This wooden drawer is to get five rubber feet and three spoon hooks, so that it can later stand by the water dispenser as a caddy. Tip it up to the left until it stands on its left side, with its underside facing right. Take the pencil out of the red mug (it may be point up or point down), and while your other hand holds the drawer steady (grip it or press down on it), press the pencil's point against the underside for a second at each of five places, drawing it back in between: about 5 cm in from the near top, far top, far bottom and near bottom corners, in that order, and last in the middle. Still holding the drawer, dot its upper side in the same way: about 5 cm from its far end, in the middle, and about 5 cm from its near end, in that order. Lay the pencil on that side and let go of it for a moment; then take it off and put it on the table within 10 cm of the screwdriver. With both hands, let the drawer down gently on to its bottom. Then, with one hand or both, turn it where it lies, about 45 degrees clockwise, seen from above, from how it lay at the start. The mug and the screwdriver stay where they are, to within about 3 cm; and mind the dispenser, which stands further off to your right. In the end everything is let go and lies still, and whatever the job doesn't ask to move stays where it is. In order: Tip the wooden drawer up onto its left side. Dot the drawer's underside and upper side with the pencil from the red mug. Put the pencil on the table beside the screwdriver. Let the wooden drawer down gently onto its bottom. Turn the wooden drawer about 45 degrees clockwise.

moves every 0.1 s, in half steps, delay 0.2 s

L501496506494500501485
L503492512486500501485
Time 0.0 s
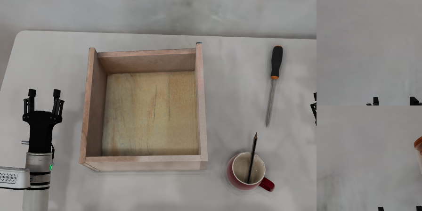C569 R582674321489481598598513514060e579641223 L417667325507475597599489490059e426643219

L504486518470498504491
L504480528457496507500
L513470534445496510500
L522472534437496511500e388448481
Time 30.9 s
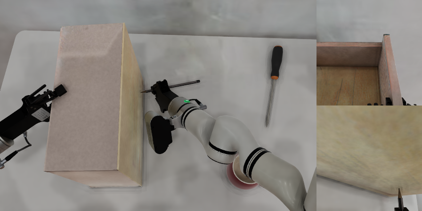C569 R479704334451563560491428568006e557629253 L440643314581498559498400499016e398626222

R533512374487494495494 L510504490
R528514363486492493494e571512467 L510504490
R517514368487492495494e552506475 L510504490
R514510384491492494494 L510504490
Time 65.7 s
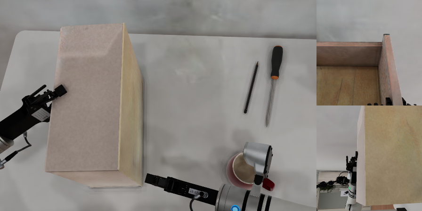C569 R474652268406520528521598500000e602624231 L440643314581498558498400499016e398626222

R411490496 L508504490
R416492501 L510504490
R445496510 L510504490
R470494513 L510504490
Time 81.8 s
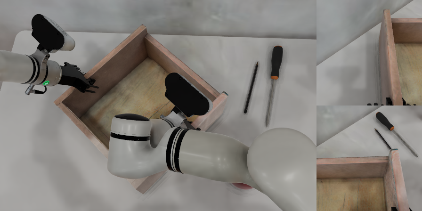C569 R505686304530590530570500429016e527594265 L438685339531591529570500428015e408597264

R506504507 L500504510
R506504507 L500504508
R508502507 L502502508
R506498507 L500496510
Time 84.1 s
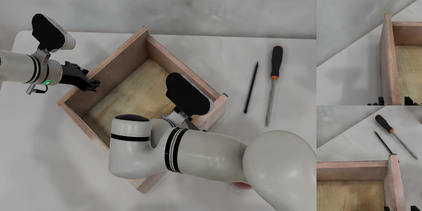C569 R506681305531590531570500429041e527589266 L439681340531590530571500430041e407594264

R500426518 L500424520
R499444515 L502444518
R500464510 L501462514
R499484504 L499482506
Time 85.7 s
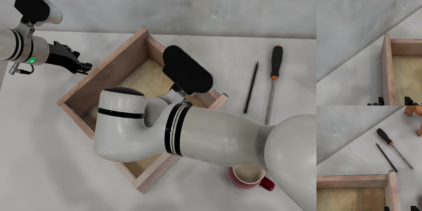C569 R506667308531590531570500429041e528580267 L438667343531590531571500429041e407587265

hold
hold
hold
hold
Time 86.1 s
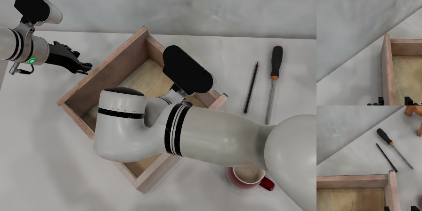C569 R506667308531590531570500429041e528580267 L438667344531590531571500429041e407587265

hold
hold
hold
hold
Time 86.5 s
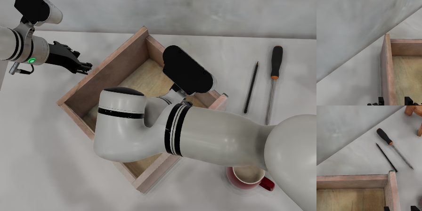C569 R506667308531590531570500429041e528580267 L438667344531590531571500429041e407587265

done
